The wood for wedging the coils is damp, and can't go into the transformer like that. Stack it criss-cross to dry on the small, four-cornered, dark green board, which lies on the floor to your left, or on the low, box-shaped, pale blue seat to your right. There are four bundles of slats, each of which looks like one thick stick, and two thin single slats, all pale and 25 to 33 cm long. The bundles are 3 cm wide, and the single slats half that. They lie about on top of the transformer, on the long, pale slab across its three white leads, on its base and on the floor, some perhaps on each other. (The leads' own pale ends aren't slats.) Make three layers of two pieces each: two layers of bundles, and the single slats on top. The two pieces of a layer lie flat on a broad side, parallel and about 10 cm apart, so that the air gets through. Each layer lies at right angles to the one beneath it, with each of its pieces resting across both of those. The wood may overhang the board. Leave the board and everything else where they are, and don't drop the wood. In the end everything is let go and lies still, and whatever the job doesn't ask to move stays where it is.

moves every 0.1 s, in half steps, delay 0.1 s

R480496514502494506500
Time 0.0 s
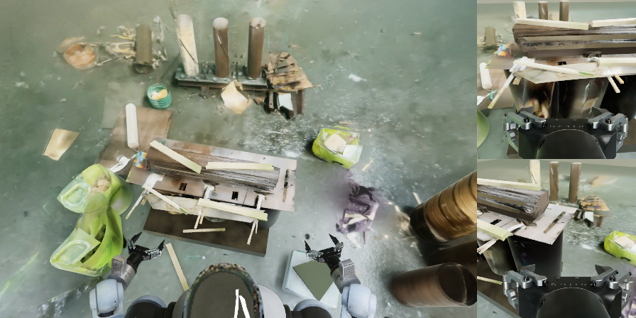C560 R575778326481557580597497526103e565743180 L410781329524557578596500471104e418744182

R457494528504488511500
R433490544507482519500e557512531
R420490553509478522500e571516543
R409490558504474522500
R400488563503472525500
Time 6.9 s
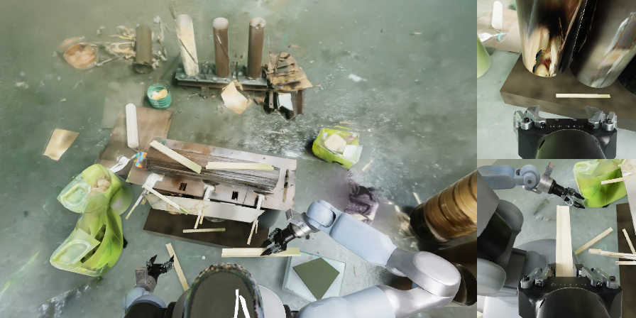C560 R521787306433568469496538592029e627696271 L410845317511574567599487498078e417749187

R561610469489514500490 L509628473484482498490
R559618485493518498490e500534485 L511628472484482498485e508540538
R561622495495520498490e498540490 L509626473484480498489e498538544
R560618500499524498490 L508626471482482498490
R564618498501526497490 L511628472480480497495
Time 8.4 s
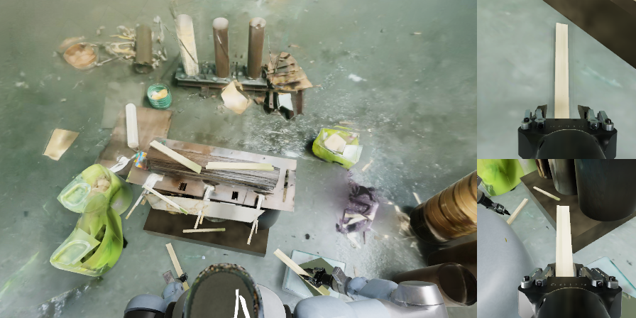C560 R576859300443574536567516572029e626715258 L413919303491594534588492546057e425775224

R565572474509532484490e487552477 L498502501
R552566475507528484490e485552472 Le475496503
R538554487506526487490 Le471496503
R526548490505522490490
R513536495504514494490
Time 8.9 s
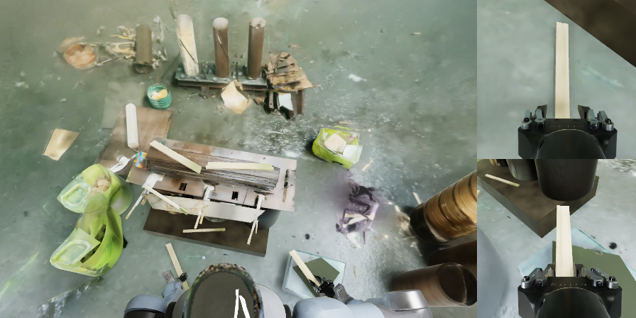C560 R589875296464576554585502553029e623726254 L413919304490594534589493546057e422775226

R507528495502510495490
R506514500500506496490e495514481
R502504499e500504483 Le479496502
Le482496503
hold
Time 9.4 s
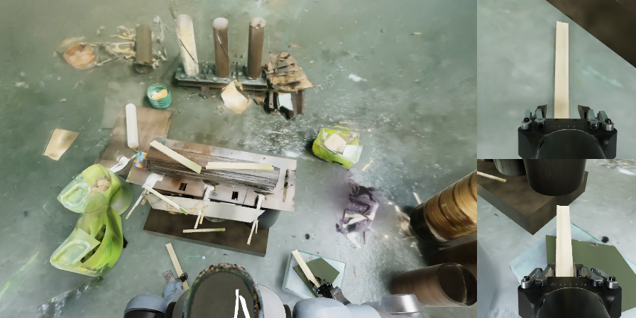C560 R590878296469577556587500549029e621730252 L413919303490594534588492546057e421774226

hold
hold
hold
hold
hold
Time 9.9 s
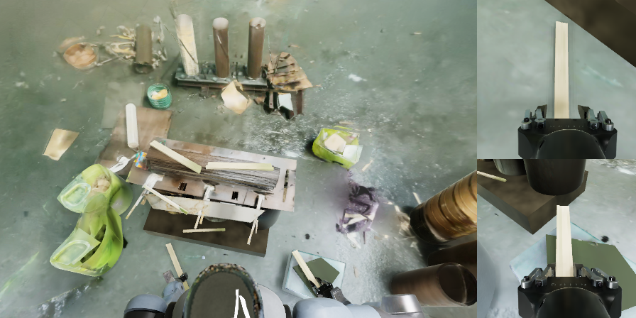C560 R590878295469577555587500549029e621730252 L413919303491594534588492546057e421774226

hold
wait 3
R497504497
R494508496
R491510493503500501490
R493510494
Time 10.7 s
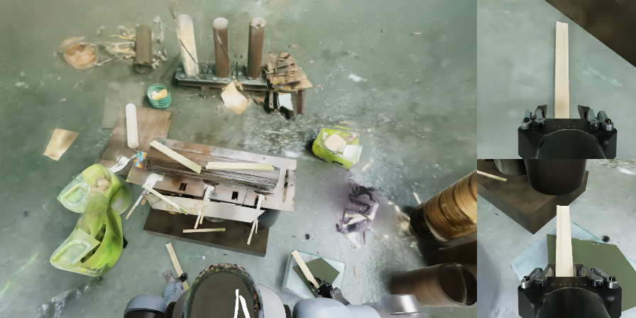C560 R588879295468576557587500549029e621731251 L413919303490594534588492546057e420774226

R499512492e495512481
R501512497e496510478
R502512499
R500510500
R499508498
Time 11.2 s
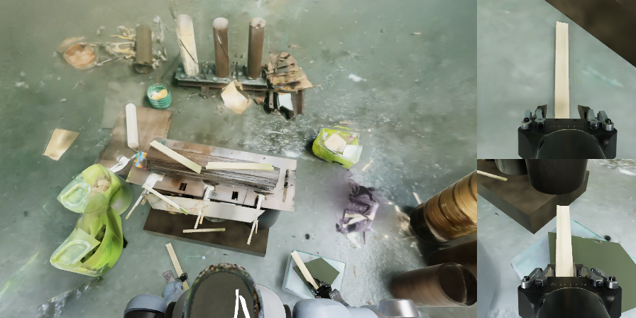C560 R588881295468576557587499549029e619734249 L413919303490594534588492546057e420774226

R501508497
R499506498
R500506500e497506482
R500506500e496506478
R502508499
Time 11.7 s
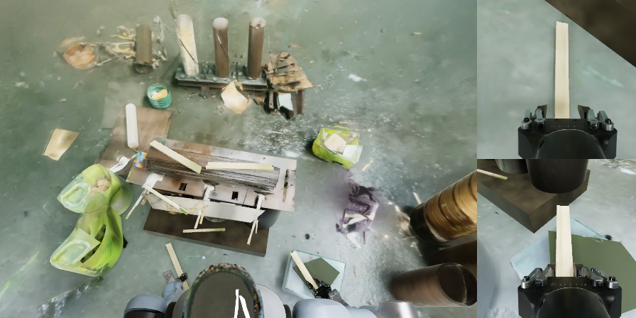C560 R588882295468576557587499549029e619735247 L413919303490594534588492546057e420774226

R499508498
R499508498
R499506498
R500500500
hold
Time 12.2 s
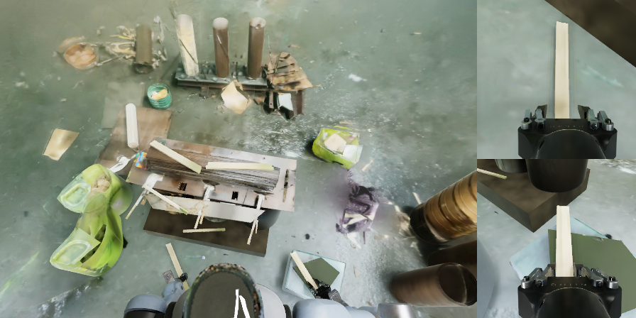C560 R588883294468576557587499549029e618736246 L413919303490594534588492546057e420774226

hold
hold
R502500499500500500527
R501500502500500500528
R501500502500500500524
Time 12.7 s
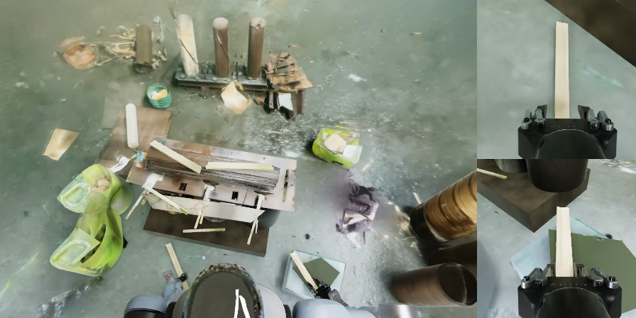C560 R588883294468576557587500549048e618736246 L413919303490594534588492546057e420774226

R502500499500500500508
hold
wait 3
L505520496
L510540494
L513548490
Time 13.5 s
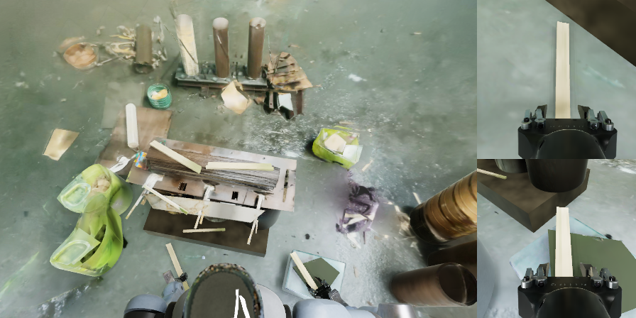C560 R588883295468576557587500549055e618736246 L413922303490593534588492546057e421775229

L510544494
L504528494
L505518496e494502524
L506508498500502500460e490500513
L500502500501504502460
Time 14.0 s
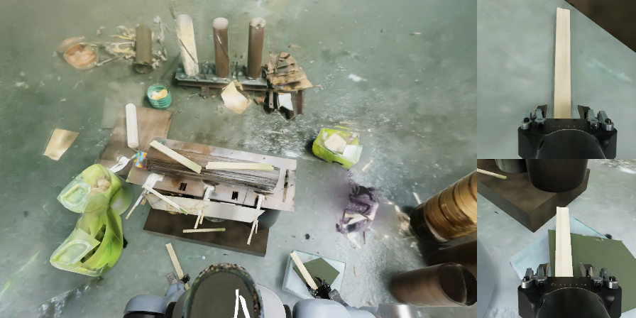C560 R588883294468576557587500549055e618736246 L414929303490594534588492546046e423777237

L501502497500500500460
L501502497500500500471
L501502497500500500471
L501502497500500500471
L501486497
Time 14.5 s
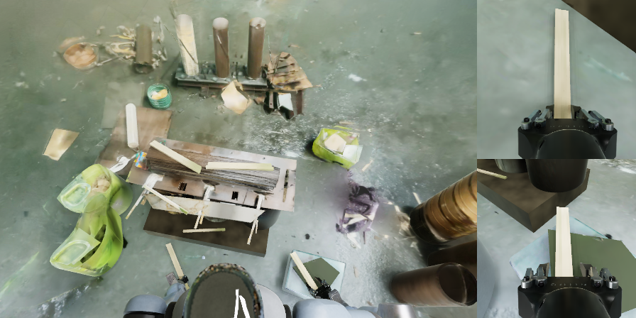C560 R588883294468576557587500549055e618736246 L414929303490593535589492546030e421776235

L501472497
L503442501
L503420503
L505442507
L506476509e483492485
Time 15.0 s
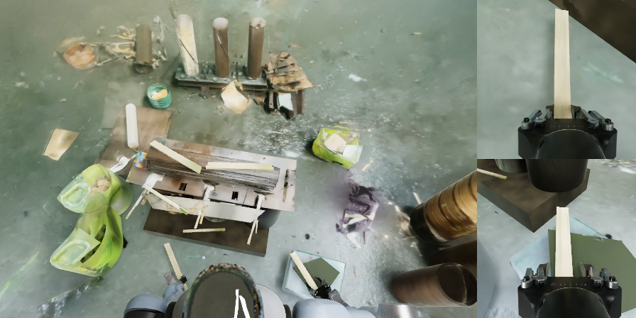C560 R588883294468576557587500549055e618736246 L414917302490593534589493546030e418773225

L501496504e488498503
hold
L501500504
hold
hold
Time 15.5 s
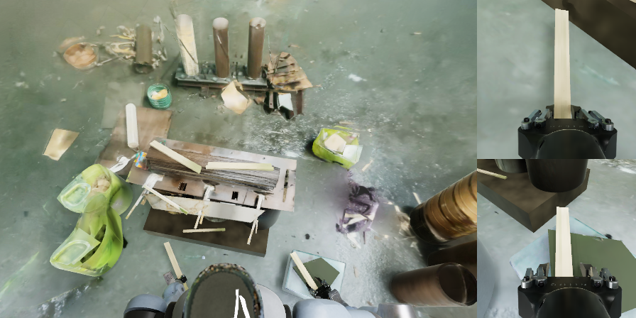C560 R588883294468576557587500549055e619735246 L414916302490593534589492546030e415772223

hold
hold
R498492501500494500500 L492478490502504499490
R496484501500490500500 L482458481504510499490
R490476506500484500500 L455452456507518497490
R480474508500480500500 L437454439511524496490
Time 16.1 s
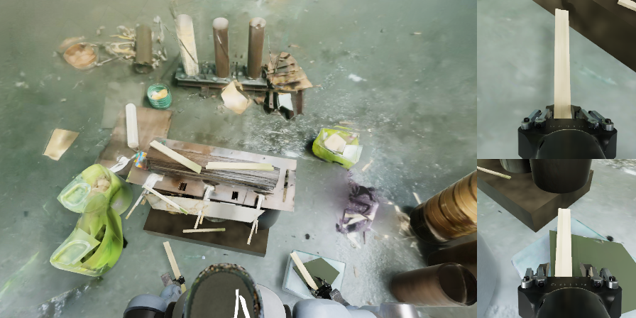C560 R588880294465576554583500555055e620733247 L411910300495592539591489539030e409767218

R469472514500478500500e512478497 L434460431509532496490
R459472516500476500500e511478496 L449462441509538496490
R446472526501476502500 L485464474508540499490
R437474527501476502500 L512468493504542500490
R433474533503476501500 L543466522506542498490
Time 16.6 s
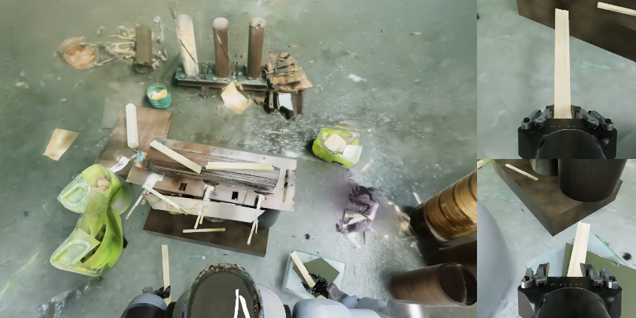C560 R577874297454577545570500572055e622728248 L403900290511589545599485506030e392756211

R430476530501474502500 L545466532504542499490
R427476527501474502500 L559468539502544499490
R427478529502476499500 L561466547503544501490
R426480525502476499500e497506503 L570466552504542500490
R422482525502476499500e495512504 L574468552504542500490e483504539
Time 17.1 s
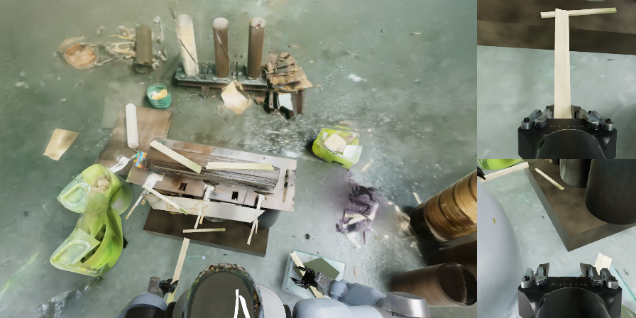C560 R560870303446577533551499586055e622727252 L417893299527588540594486469030e383753219

R423484528503478497500 L578470551503544501490
R420484527503476497500 L579468553503542501490
R420482532503476497500 L581468552503542503490
R421486529502476495500 L586470548503542503490
R423486528504476494500 L592472543504542505490
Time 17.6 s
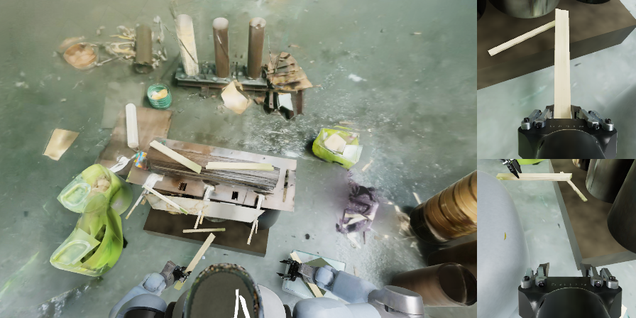C560 R542867308444580522532497595055e620731256 L437886309538588528575488435030e381755231

R421486529505476496500 L594474542505542507490
R423488528504476494500e479532519 L606476534503542507490
R425488528504476494500e476534520 L615478530503542507490
R424488530507478495500 L627480523506542509490e544538556
R430492530507476495500 L630484518507540512490e554542554
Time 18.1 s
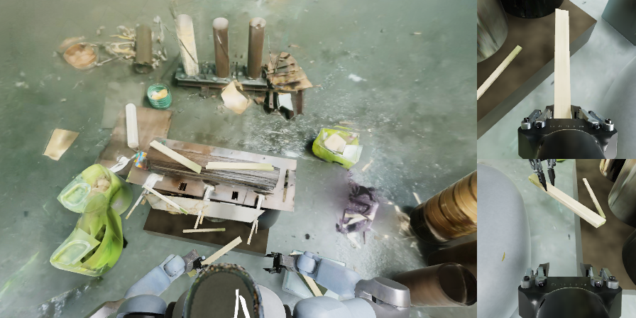C560 R524865314445582513511492599055e615738263 L461882317538591516547497412030e385761246

R433496526506476493500 L627484510506536510490
R440500528506476493500 L616486510507534508490
R449506522505478496500 L592490509506528509490
R459510522507480495500 L579492505505522507490
R474516517504484494500 L556494506504516505490
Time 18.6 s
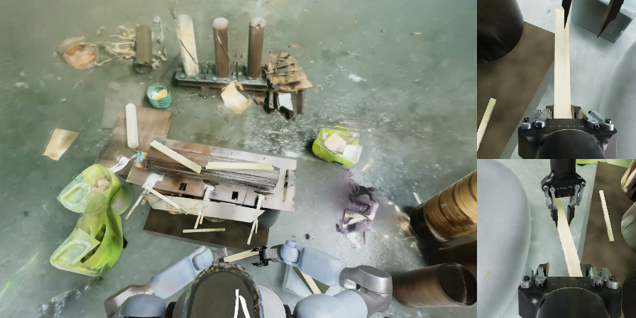C560 R510866319447584505490488599055e608745272 L488879319534593512521505402030e397768258

R480518514505486496500e474522517 L539498502503512503490
R492518512503490497500e481518507 L517500500501506504490e519510499
R494514507501494497500 L506502498e513508489
R498508507
R498502505
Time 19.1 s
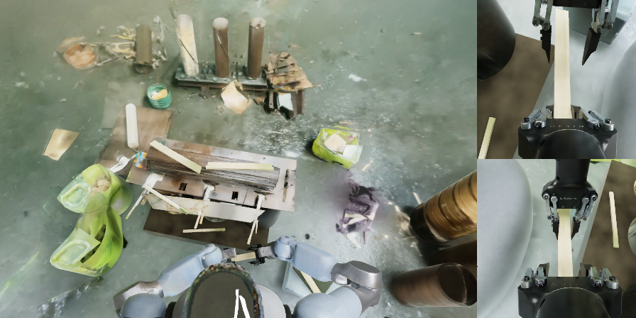C560 R507870320449586502482486597055e603749275 L492879319532594511516506401030e401771261

hold
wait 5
R500520504
R499542509
R502550510502500499500
R507546506
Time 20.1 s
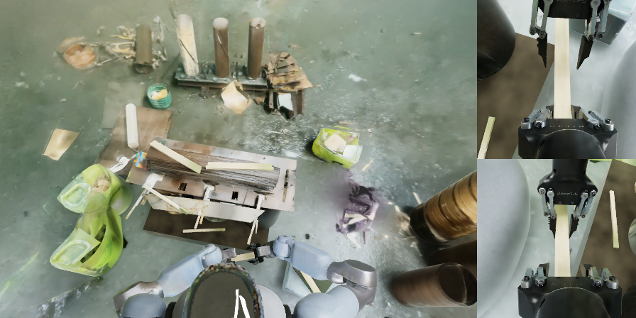C560 R506876322448586503481485597055e600751277 L492879319533594511516506401030e402771260

R507530502
R504518500
R502510499500500500460 Le506504487
R499504498500500500460 Le506504487
R501502497500500500460
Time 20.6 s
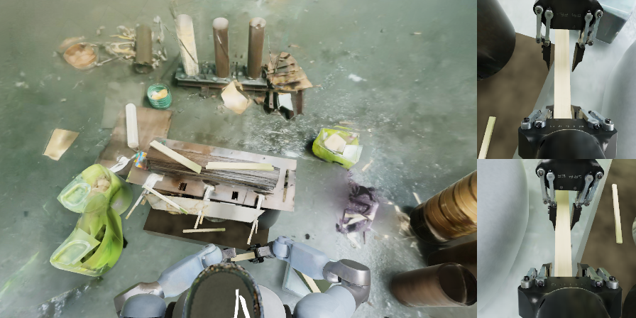C560 R506880323449586503481485597029e597753277 L492879319532594511516506401030e402771260

R501500502500500500472
R501500502500500500472
R501500502500500500472
L500498500500500500527
L502498499500500500527
L502500499500500500524
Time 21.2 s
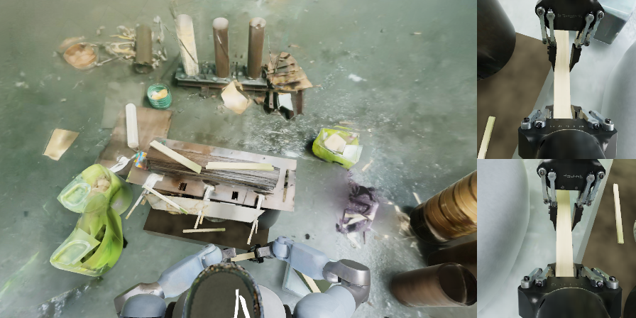C560 R507880323449586503481486597029e597753277 L493879319533594511516506401049e402771259

L499500503500500500508
hold
L497500503
L496500501
hold
L497478499
L499454498
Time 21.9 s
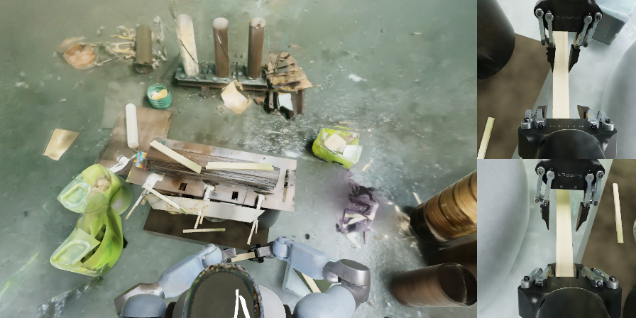C560 R507880323449586503481486597029e597753277 L492877319532594510516506401056e402771259

L504462499
L506484500e498500490
hold
L503498497
L503498497
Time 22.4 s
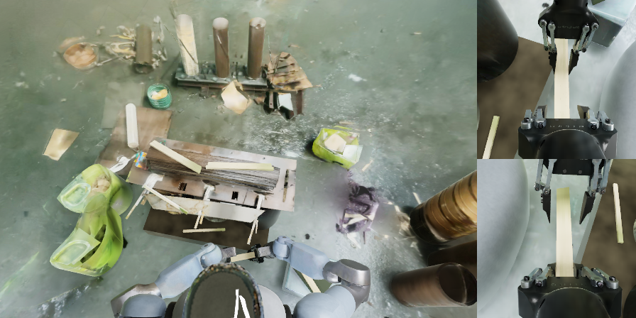C560 R507880323449586503481486597029e598753277 L492873319532594511516506401056e398769258

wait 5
R518494497500508496490 L490482497503508497500
R536490494498514490490 L479462495509516494500
R561484487494522485490 L445448492512522493500
R570478485493526483490 L427442484512528491500
R588472484494530485490 L403442482512532491500e399426469
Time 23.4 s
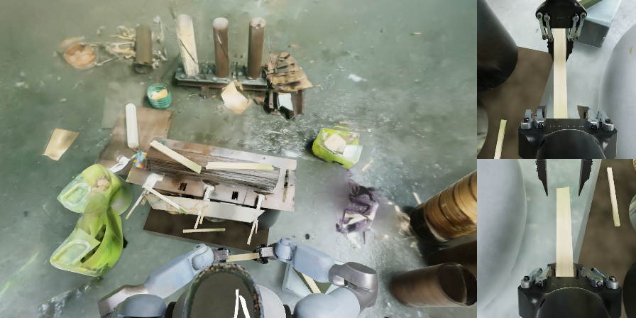C560 R519877322459591507494490599029e604748272 L483863316540591511501512401056e387761256

R598468483492532490490 L397438485513534490500e403414467
R613470481491532495490 L397448485514530497500
R614468485491530499490e549452438 L404456486513528499500
R616470484493528503490e546450437 L424462487510526498500
R616470484494528507490 L429470489509520501500
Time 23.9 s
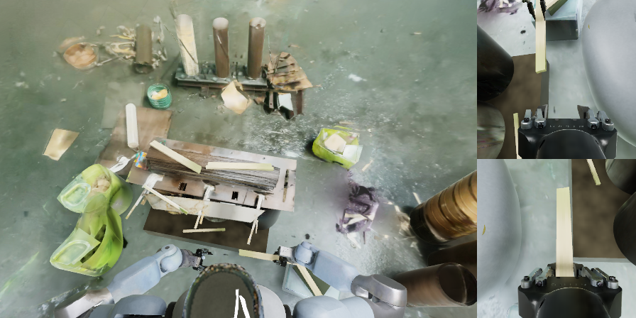C560 R546869319464593511521497598029e616736260 L460851312547588509474523406056e367742252

R621478480494530507490 L452478493507514502500
R624482481496532506490 L465484492504510500500
R626492476498534505490 L482490498504506499500
R628498471500536504490 L492498501
R630508464501538502490e513466456
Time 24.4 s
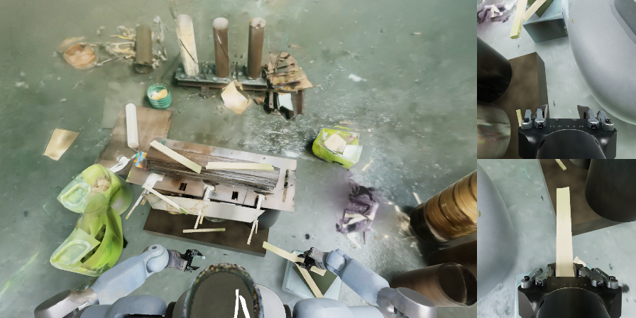C560 R575864315461590520548502587029e624723250 L453847310548587508467527409056e361733251

R629514462501540502490e509476458
R623520458501540502490
R623526458502540499490
R605530461504538499490
R591534464504534499490
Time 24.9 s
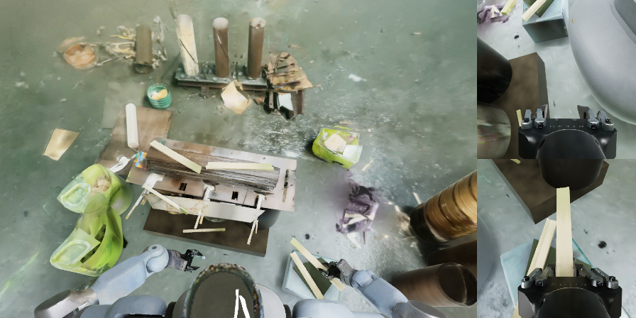C560 R603868307468588536576501565029e625720242 L453847310548587508467527410056e361733251

R564538472502528499490
R550538480502524499490
R530532488502518499490
R520528490501514497490
R511514496502508499490
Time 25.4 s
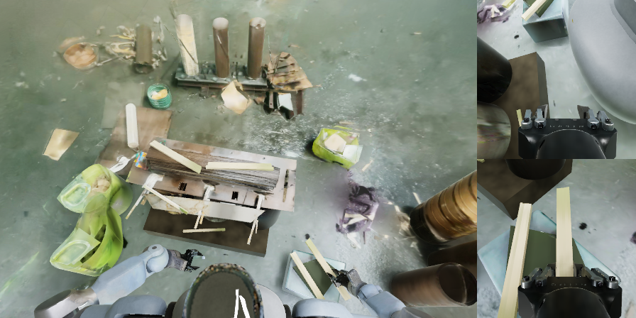C560 R613876304476587543587500550029e623725239 L452847311548587508467527410056e361733251

R507506495e496508489
R507502497
R505502496
R502502495
R502504493
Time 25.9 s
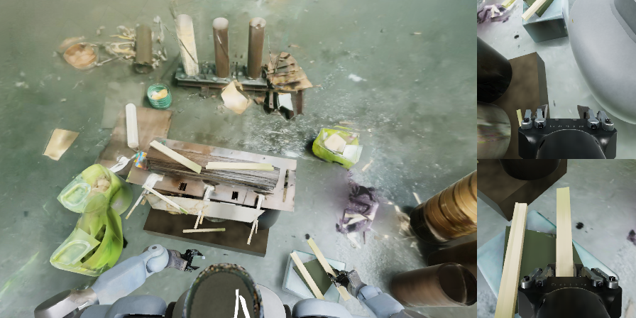C560 R614876304476586544587499549029e623726238 L452847311548587508467527410056e361733251

R502502495
R502502495
hold
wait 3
R500514500498498501490
R502528499
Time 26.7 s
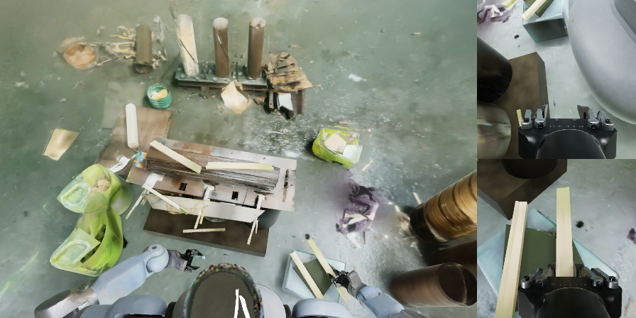C560 R614877303476587543587500549029e622728238 L452847311548587508467527410056e361733251

R501530502
R503526501
R503516503
R501510504
R501502504499500498528
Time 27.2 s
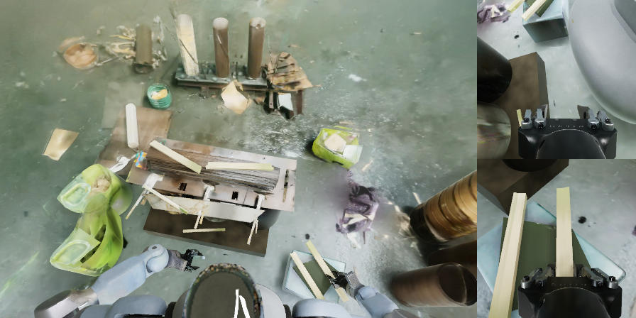C560 R614883302476587543587500549029e619733239 L452847311548587508467527410056e361733251

R499500503500500500528
R500498504500498500524
R501500504500500500508
hold
hold
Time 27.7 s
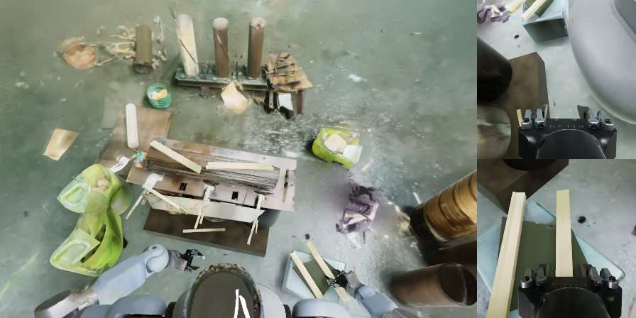C560 R614883303476587542587500550055e620732239 L452847311548587508467527410056e361733251

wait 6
R490474506500494506500
R480450510501488513500
R464426523504482520500
R444416533504478526500
R429406543502474532500
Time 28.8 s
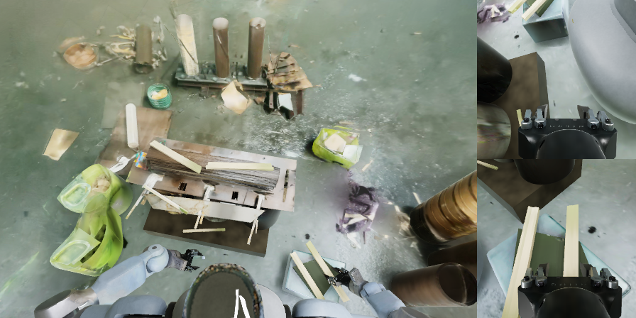C560 R606871305459582539580512559055e622727241 L452847311548587508467527410056e361733251

R425400549501474534500
R422400552500476532500
R421402551497476531500
R421400551497476531500e497508514
R424400554497480529500e495512515
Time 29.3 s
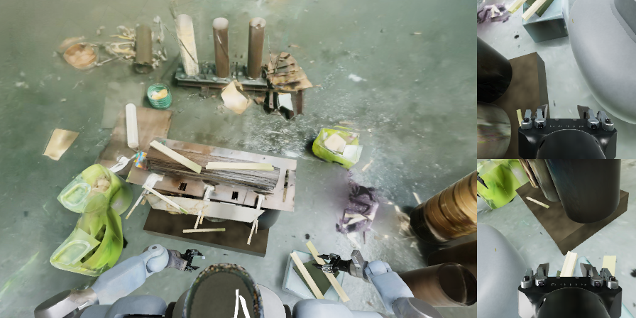C560 R585846316429566523557535574055e624723246 L452847311548587508467527410056e361733251

R424400552497482525500
R424396552498484522500
R427392548501486519500
R430392545502486516500
R431390542503486514500
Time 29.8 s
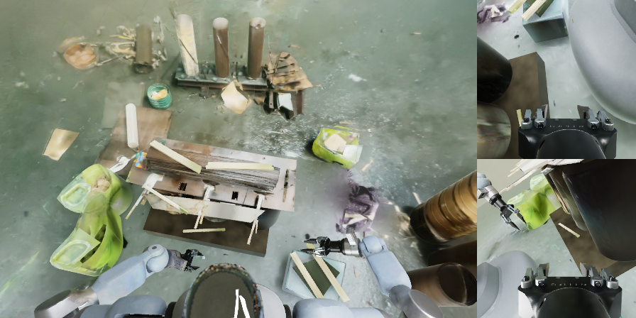C560 R567820327415552511539547579055e624723250 L452847311548587508467527410056e361733251

R431388544503488514500
R435386543506490510500e502490506
R435386543508490510500
R434386539509490507500
R433388542511492506500
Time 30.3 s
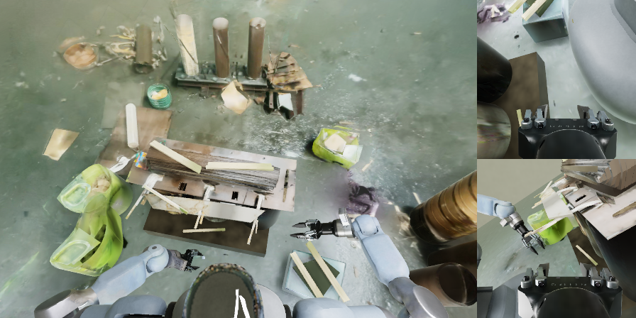C560 R550793338410543505528547584055e625721253 L452847311548587508467527410056e361733251

R425396549512494504500
R417406552512496502500
R405416555511496500500
R404422555512496497500
R396432558513496495500
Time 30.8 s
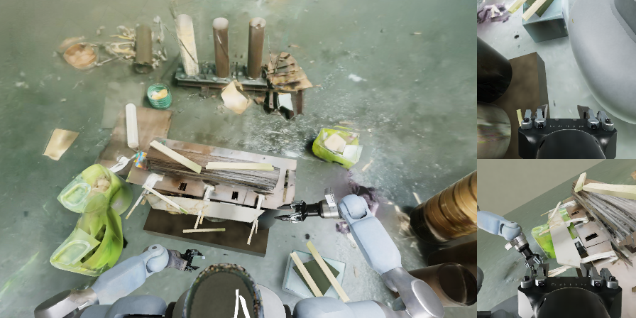C560 R529771351410543506525540588055e622724261 L452847311548587508467527410056e361733251

R395438561512498493500
R392448560510500494500
R391456562510500492500
R389464561511500489500
R388466564511502489500
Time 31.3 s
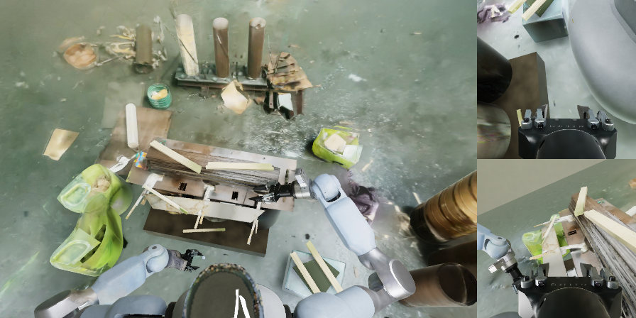C560 R502760368413549511529531591055e613730281 L452847311548587508467527410056e361733251

R389476563507502486500e475428611
R394484563509502484500e466412616
R393488566508504482500
R393492566508506482500
R391492567508506482500
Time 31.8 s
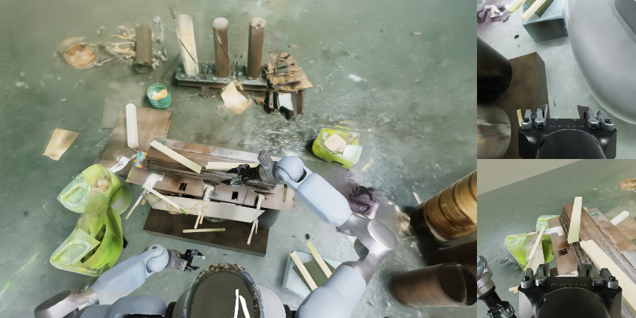C560 R473755384421558518536521591055e599716307 L452847311548587508467527410056e361733251

R395494567508506482500
R395496572507508480500
R398500573507510480500e382416577
R407502569507510480500
R417506567507510480500
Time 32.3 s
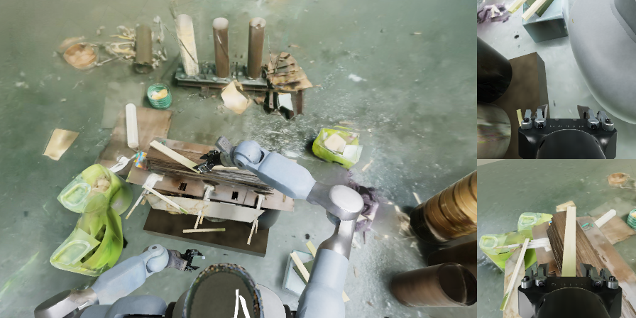C560 R445754400432569526545510589055e573698328 L452847311548587508467527410056e361733251

R434512556506510483500
R446516547506510483500
R471520535503510486500e425452510
R485520521504506488500e446462504
R505512517503504492500
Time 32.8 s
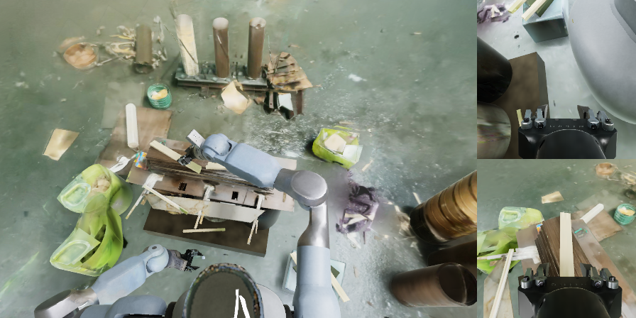C560 R432758409444576533551500586055e551688334 L452847311548587508467527410056e361733251

R502504506
R501500504
hold
hold
hold
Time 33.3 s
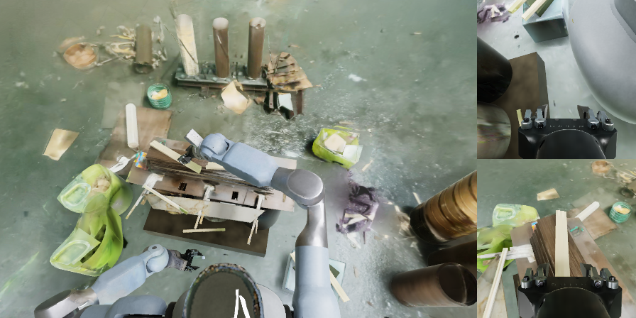C560 R432759410445576534552500585055e548686334 L452847311548587508467527410056e361733251

hold
R494520502
R489542504
R492552501
R496544501e481496501
R501528502e483484500
R503516503
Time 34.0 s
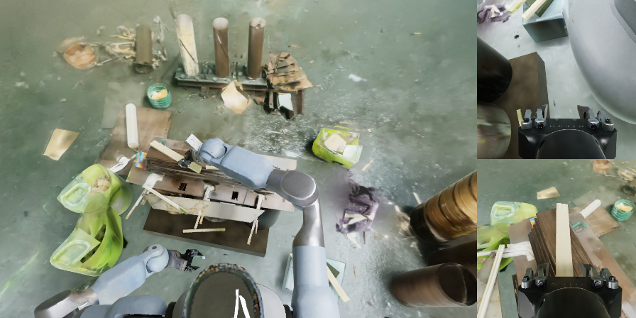C560 R430768410445576534552500585055e546688334 L452847311548587508467527410056e361733251

R503504501499498498460
R499500498499498498460
R501500502502500499460
R501500502502500499472
R500500500500500500472
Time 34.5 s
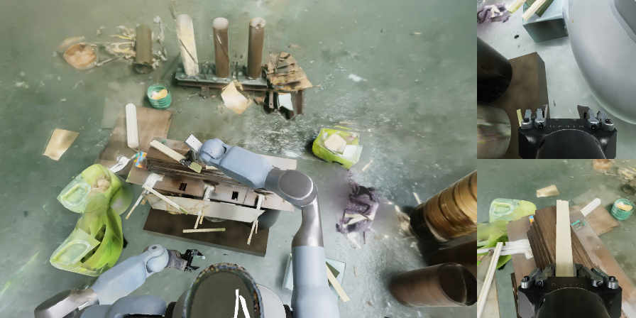C560 R430769410445577534552499586029e544686334 L452847311548587508467527410056e361733251

R500500500500500500472
R500486500
R500470500
R498438501
R499416503e502442493
R497438503e500456494
